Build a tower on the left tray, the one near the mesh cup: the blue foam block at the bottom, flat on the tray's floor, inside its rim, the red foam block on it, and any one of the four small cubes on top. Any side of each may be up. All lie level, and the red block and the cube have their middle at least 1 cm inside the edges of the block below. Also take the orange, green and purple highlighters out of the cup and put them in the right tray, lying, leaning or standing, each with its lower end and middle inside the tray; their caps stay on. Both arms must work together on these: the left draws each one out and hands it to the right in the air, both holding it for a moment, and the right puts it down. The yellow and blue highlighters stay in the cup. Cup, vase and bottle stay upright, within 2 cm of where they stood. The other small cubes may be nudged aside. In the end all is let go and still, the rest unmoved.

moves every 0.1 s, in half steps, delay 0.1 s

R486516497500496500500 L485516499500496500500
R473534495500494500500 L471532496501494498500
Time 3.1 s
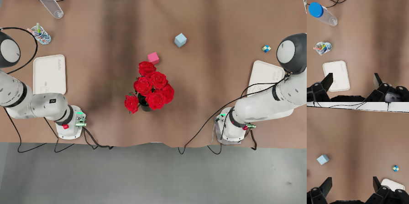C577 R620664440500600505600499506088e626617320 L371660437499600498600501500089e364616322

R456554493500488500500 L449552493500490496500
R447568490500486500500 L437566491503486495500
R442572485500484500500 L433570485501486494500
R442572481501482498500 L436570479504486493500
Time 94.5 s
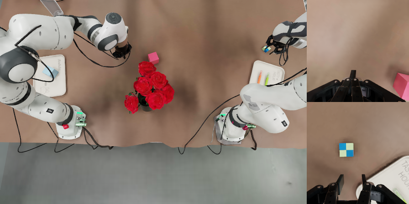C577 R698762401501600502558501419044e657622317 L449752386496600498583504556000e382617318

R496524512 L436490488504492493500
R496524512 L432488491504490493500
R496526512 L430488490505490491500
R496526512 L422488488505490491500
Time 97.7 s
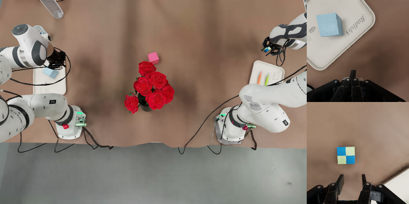C577 R699772404500600500557500418044e663628323 L355747370501600499554500584000e366614272

L414484495501494503500
L416484496501494503500
L420484496500494504500
L421482499500494504500
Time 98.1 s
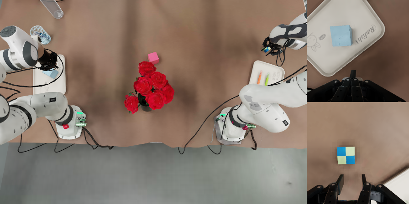C577 R699772404500600500557500418044e663628323 L344747368502600500550499586000e366614271

L427482502500494504500
L443482506
L449482507
L453484507
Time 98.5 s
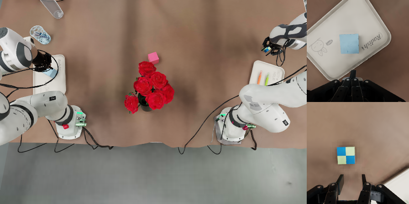C577 R699772404500600500557500418044e663628323 L337746366502600500548499588000e367614271

L455484508500498504500
L455486508
L457486509
L457486509
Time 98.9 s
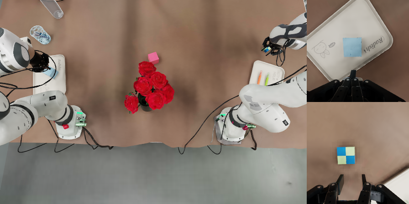C577 R699772404500600500557500418044e663628323 L334746366502600501546498589000e367614271

L456486510498498504500
L459488510
L465488511
L469490511
